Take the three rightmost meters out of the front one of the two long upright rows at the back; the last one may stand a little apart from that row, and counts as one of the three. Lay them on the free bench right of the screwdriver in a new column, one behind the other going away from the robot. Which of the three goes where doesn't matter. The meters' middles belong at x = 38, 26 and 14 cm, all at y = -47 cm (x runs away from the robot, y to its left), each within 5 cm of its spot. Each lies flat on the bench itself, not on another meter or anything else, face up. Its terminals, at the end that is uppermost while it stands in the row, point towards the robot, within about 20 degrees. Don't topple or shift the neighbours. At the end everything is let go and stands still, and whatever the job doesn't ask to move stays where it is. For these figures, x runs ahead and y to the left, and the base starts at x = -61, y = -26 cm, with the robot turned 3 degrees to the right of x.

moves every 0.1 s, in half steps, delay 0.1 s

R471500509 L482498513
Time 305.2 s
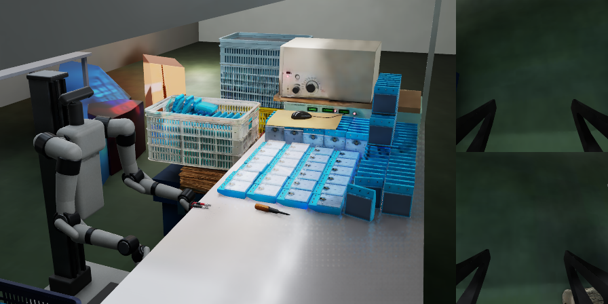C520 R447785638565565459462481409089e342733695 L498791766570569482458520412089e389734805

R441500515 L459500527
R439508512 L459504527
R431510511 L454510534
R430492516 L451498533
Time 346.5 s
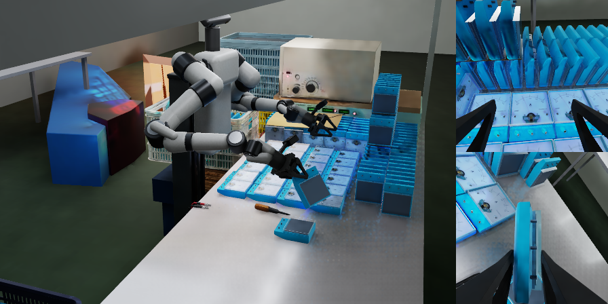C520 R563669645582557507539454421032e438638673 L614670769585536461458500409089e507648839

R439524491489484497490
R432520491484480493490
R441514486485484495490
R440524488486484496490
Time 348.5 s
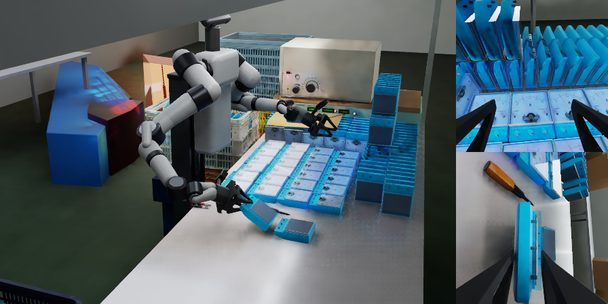C520 R516690636583548529555420477032e431641680 L614670769585536461458500409089e507648839

R498510497
R498510497
R498510497
R499508498
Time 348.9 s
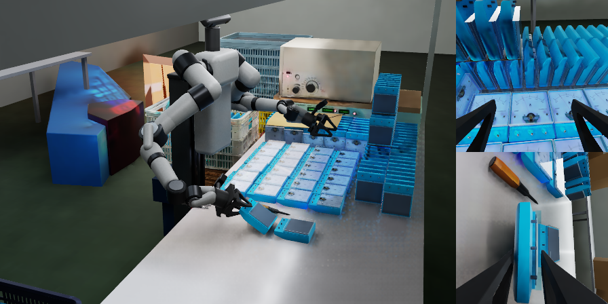C520 R515693636583548529554419477032e432642680 L614670769585536461458500409089e507648839

hold
Re497492495
R496502500e495492496
R495500499
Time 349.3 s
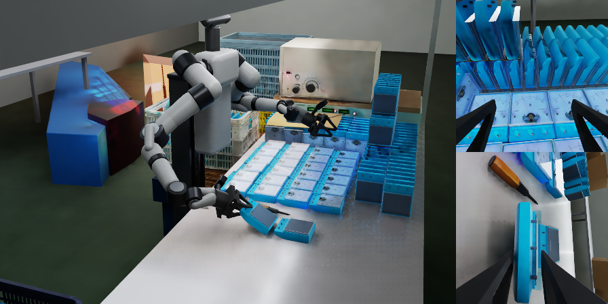C520 R516694636584546530553419476032e433643680 L614670769585536461458500409089e507648839

R496502500
R496500498
hold
hold
R500500500500500500540
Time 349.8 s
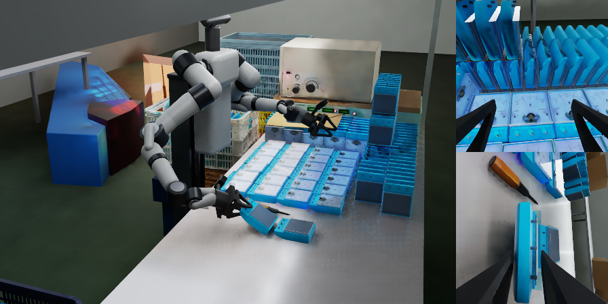C520 R516694636584546530553419476032e433642680 L614670769585536461458500409089e507648839

R500502500500500500540
R498506501500500500540
R498510501500500500535
R498508501502500499520
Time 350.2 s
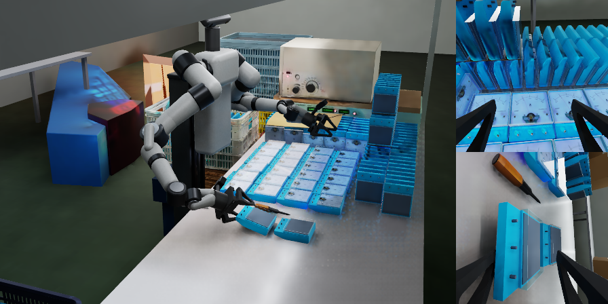C520 R515695636583547529554419477075e433642680 L614670769585536461458500409089e507648839

R501506502501500497510
R489504504
R476500507e483486498
R463498508e474480499
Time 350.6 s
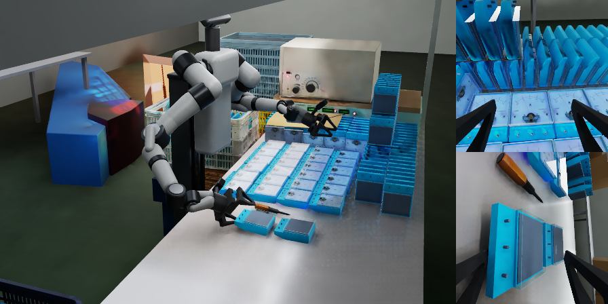C520 R513696636584546529553418477089e433643680 L614670769585536461458500409089e507648839

R453504511
R484466512505504504500
R511430519510508506500
R542428529517516509500
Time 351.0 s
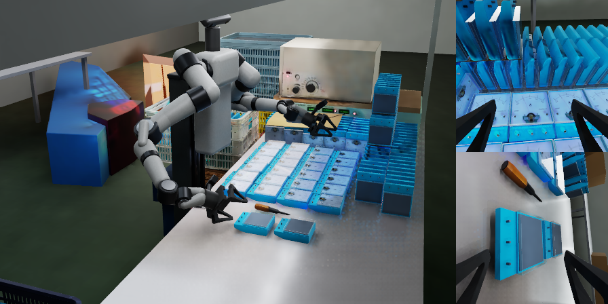C520 R508691636585545526552419473089e426639682 L614670769585536461458500409089e507648839

R556446537523522512500
R557472546526522513500
R554482541523520512500e493538555
R548480527517518506500e508548553
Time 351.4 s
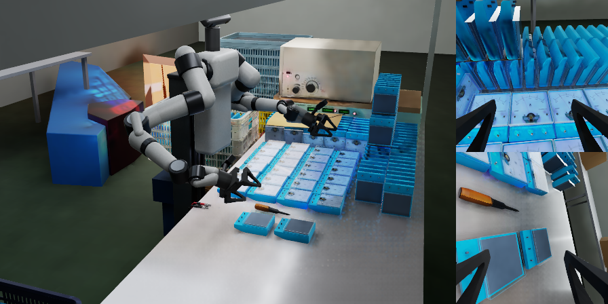C520 R520680641585549519552427456089e418635687 L614670769585536461458500409089e507648839

R555472523517520502500
R563476526518520503500
R559478530516516504500e519528521
R557482527516516504500e524534521
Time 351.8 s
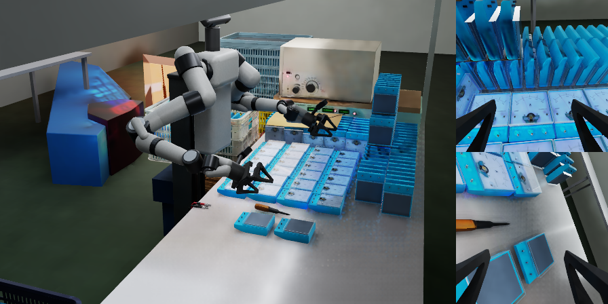C520 R531676646586550513547435441089e419642694 L614670769585536461458500409089e507648839

R563484526517520506500
R562484527515516505500
R562480524514516504500
R566484522515520505500
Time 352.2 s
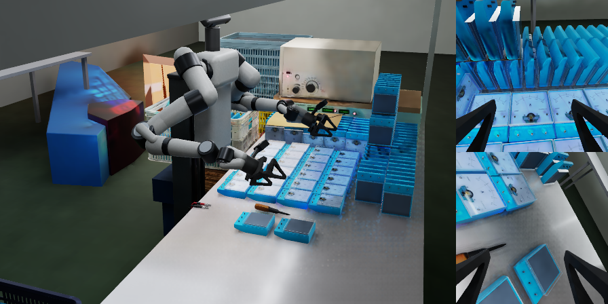C520 R543675651584553508541445428089e424647695 L614670769585536461458500409089e507648839

R561482525514518504500
R563480521514518504500
R568484521515520505500
R564480523513516502500
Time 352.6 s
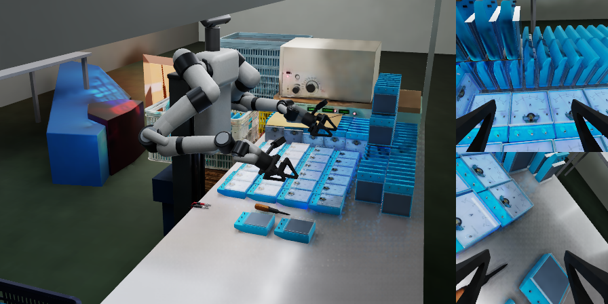C520 R554674656582557502533456416089e432649690 L614670769585536461458500409089e507648839

R564476518510518501500
R568484521515522505500
R564480523515518503500
R567476516512518500500
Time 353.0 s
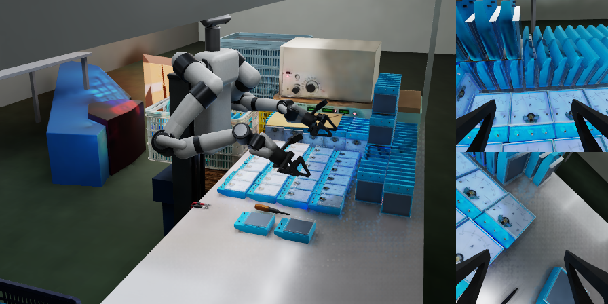C520 R567673662580561498523466409089e444651685 L614670769585536461458500409089e507648839

R568490518515522505500
R564490527516518504500e585506495
R567480519513518502500e587504503
R570488524516520504500
